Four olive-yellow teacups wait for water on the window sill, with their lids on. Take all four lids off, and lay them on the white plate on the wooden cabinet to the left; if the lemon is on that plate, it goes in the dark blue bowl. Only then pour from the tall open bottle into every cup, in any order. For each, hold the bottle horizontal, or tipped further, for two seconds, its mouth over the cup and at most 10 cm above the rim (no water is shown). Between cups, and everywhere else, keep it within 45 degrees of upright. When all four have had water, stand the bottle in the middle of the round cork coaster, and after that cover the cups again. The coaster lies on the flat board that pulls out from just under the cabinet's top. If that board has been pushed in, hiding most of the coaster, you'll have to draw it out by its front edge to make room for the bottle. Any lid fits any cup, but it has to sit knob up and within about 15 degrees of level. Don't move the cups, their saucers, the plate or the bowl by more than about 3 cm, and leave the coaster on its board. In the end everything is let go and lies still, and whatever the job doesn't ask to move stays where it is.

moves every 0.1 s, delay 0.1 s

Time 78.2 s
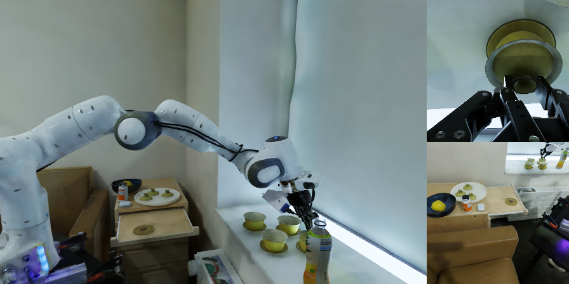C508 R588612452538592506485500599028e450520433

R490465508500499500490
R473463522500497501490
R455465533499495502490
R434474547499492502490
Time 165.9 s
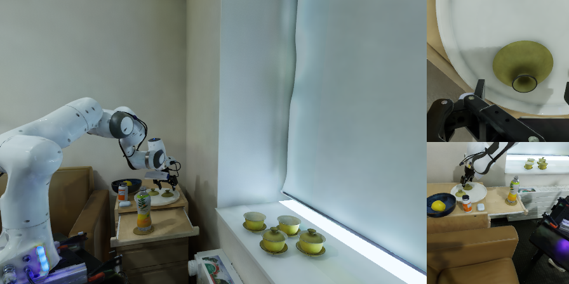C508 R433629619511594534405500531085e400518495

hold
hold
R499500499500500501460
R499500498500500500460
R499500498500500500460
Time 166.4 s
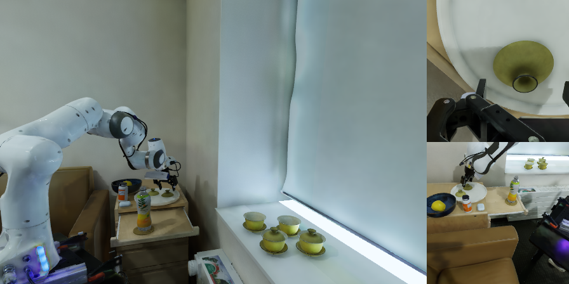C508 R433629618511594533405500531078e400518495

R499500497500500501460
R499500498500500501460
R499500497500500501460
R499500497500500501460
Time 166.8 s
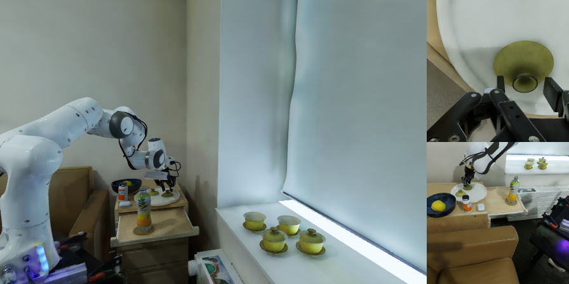C508 R433629618511594533405500531041e400518495

R499500497500500500463
R499500498500500501472
R499500497500500500472
R499500497500500500472
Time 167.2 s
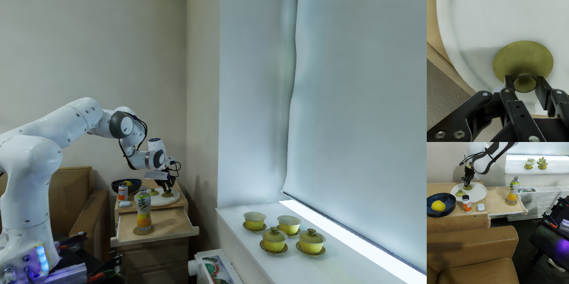C508 R433629618511594533405500531028e400518495

R499500497
R499500497
R499500497
R499500498
R499500498
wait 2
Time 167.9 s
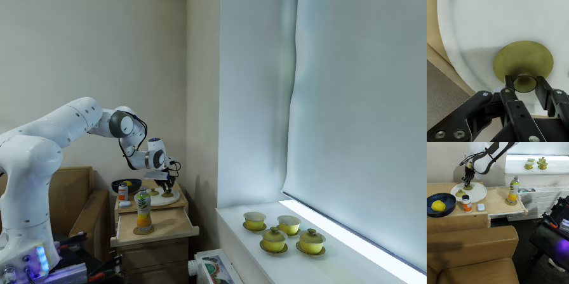C508 R433629618511594533405500531028e400518495

hold
hold
hold
hold
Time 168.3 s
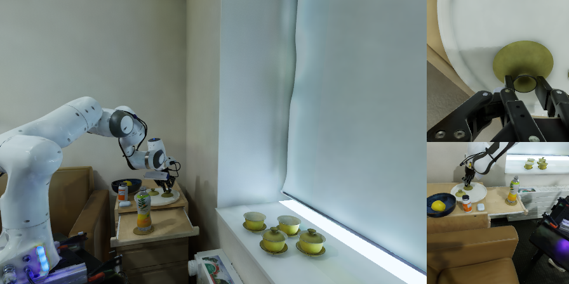C508 R433629618511594533405500531028e400517495

R500494501
R500487500
R504475494
R509462488500502500490
R522457469500504500490
R533457451500506500490
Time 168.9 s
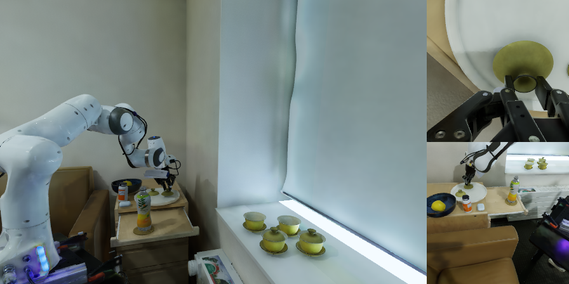C508 R434625616511594533405500532028e401513493

R544463431500508500490
R550468418500510500490
R553473412500512500490
R553474410500513500490
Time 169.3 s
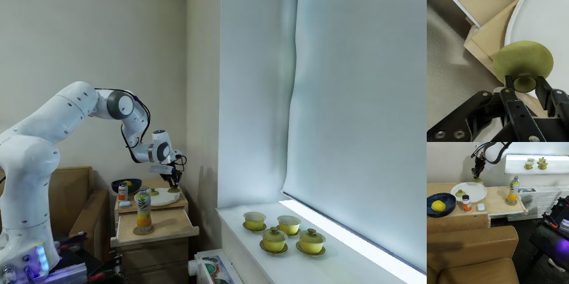C508 R448617599514594532408500540028e405499484

R553475413501514501490
R554475416501514501490
R556475420501515501490
R559476423502515500490
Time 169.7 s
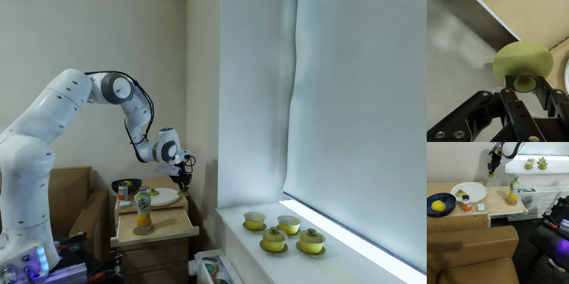C508 R466613573518594529415501552028e410486472

R562476427502515500490
R564477431502515499490
R568478434502514499490
R571478437502514499490
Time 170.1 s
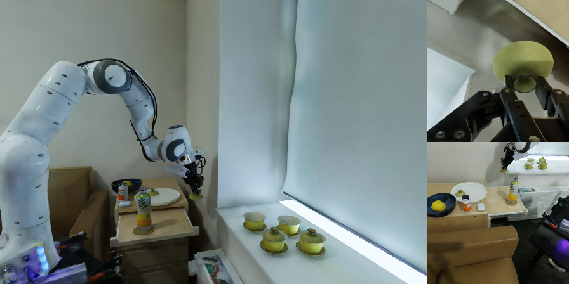C508 R485608548523594525426500567028e413480462

R575479441502514499490
R578480443501514499490
R581481446501513499490
R585481451501513500490
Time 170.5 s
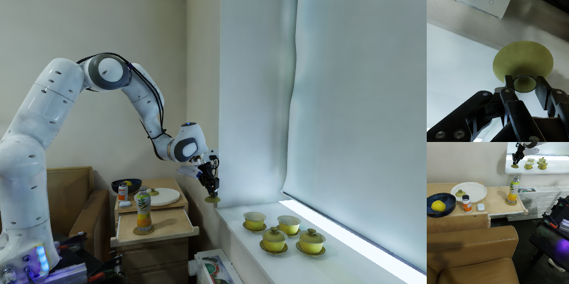C508 R506605527528594521439500579028e417478454

R589482455501512500490
R593484458500512500490
R596489461500511500490
R599492463501511500490
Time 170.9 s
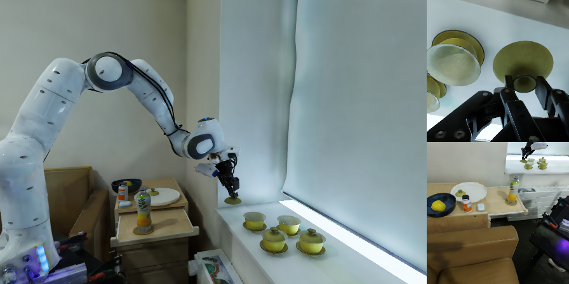C508 R528599508531594516452501588028e423479448

R601495464501510500490
R603496464501509500490
R599499468501507500490
R596502471502506500490
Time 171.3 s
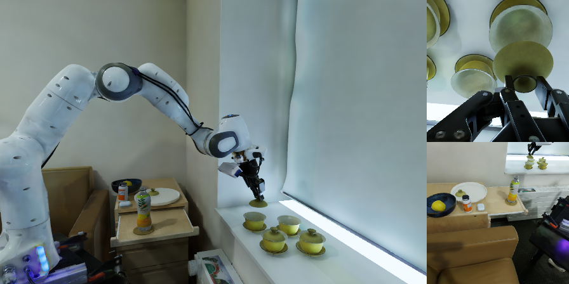C508 R553597492533594511465502594028e432488445

R579511482502504499490
R565519491
R545524503
R530524511502497499490
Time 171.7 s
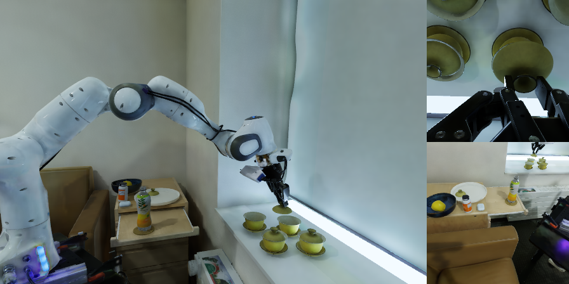C508 R572599481533594508473502596028e442502443

R520515514502497499490
R515506513502496500490
R513498512502496500490
R511494512502496500490
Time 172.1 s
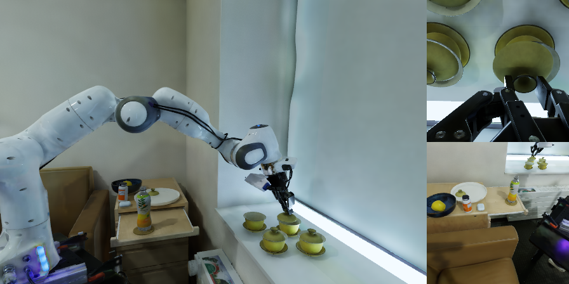C508 R575606481534594508474502596028e445510443

R510494511502496500490
R509496511502496500490
R509495510501497499490
R510493509501498498490
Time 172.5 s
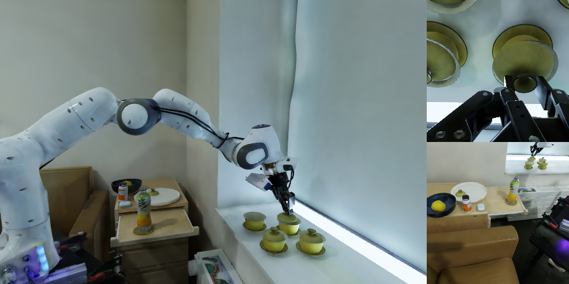C508 R575607482532594509472500596028e445512444

R510490507501499497490
R507489505
R504491501
R501495499
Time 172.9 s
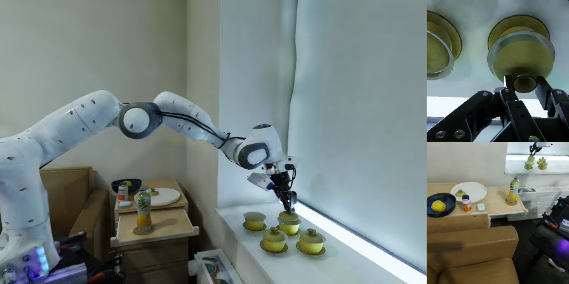C508 R578605484533594511470500596028e446514444

R499498498
R498500498
R498500497
R498500498
R498500498
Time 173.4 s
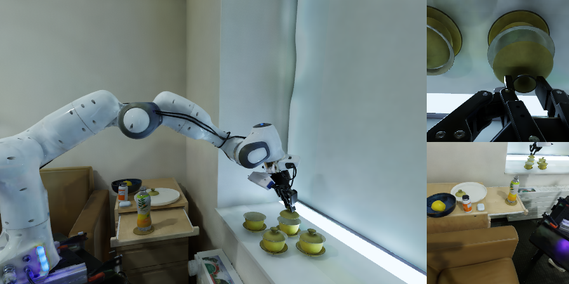C508 R578604484534593511470500596028e446514444

R498500499
R498500499
R498500500
R498500500
R498500500
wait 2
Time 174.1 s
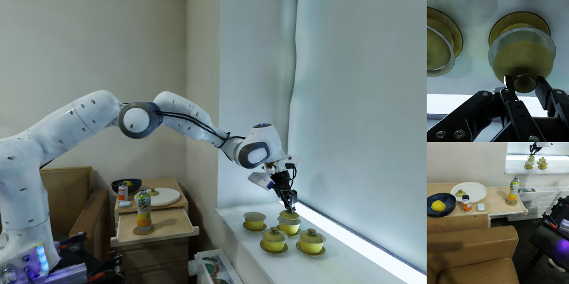C508 R578605484534594510470500596028e446514444

R499498499
R499498499
R499498500
hold
hold
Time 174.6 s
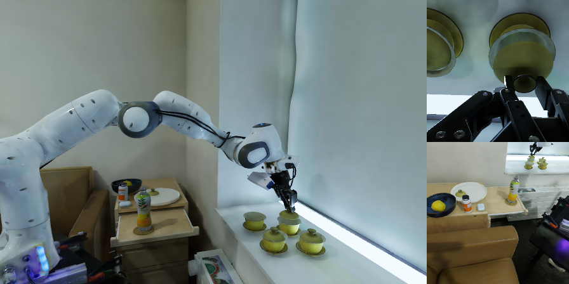C508 R578605484534594510471500596028e446514444

hold
hold
R501504501
R501508501
R502513500
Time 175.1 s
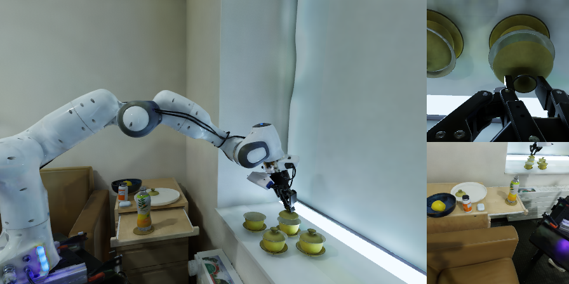C508 R577605484533594510470500596028e446513444

R503518501
R504518501
R505518501
R506514502
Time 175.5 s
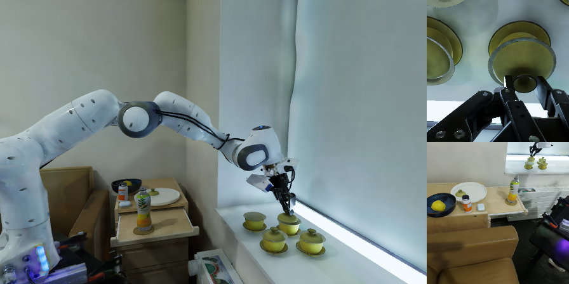C508 R576608483533594510471500596028e446514444

R507510502
R507507502
R507505502
R507505502
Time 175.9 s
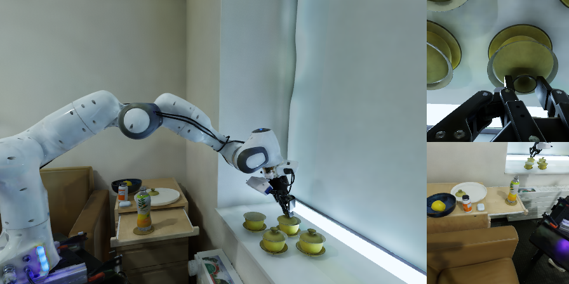C508 R576610483533594510471500596028e446515444

R507505502
R507505502
R506505502
R505504501
R504501501
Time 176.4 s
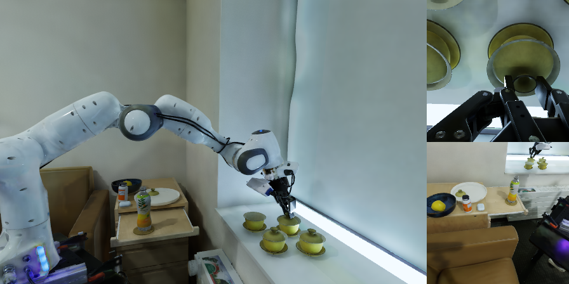C508 R577611484534594510471500596028e446516445

R502499500
R501498500
R500498499
R499498499
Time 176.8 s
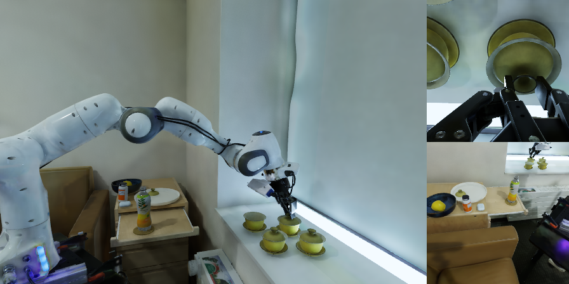C508 R578611484534593510471500596028e447518445

R498499499
R498500499
R498500499
R498500499
R498500499
R498500499
R498499499500500501540
R498499499500499501540
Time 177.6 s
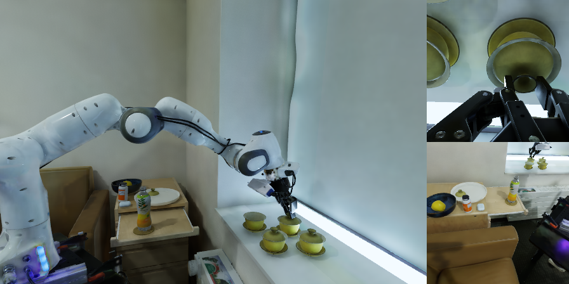C508 R578611484535593510471500596028e447518445

R498499499500499501540
R498498500500499501540
R498492501500499500540
R499485502500499500532
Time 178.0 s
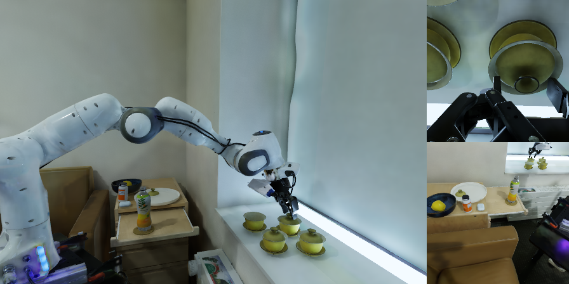C508 R578611483534593510471500596057e447517444

R492478506500498500524
R484472510499498501515
R464477522499495501506
R445483532498493502500
